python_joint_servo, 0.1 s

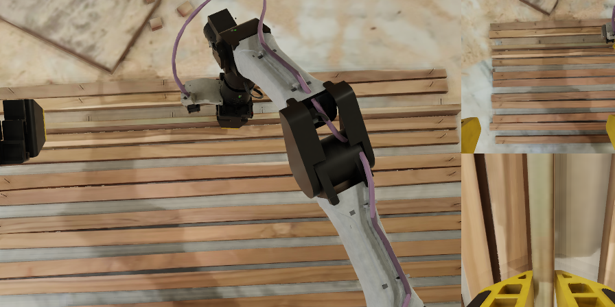R joints 24 158 129 -64 -12 -66, 442 -4 29, -12 17 -98, 99 0 -12, 15. L joints 12 78 97 -83 5 11, 276 278 419, 46 0 -89, 0 -100 -1, 94. Camera 55 10 922, 33 -2 -94, -5 -100 0
right.servo_j([0.413, 2.765, 2.259, -1.110, -0.203, -1.151])
right.gripper.move(0.015)
left.servo_j([0.208, 1.353, 1.700, -1.454, 0.092, 0.192])
left.gripper.move(0.094)

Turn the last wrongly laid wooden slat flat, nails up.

right.servo_j([0.414, 2.661, 2.154, -0.987, -0.152, -1.124])
right.gripper.move(0.009)
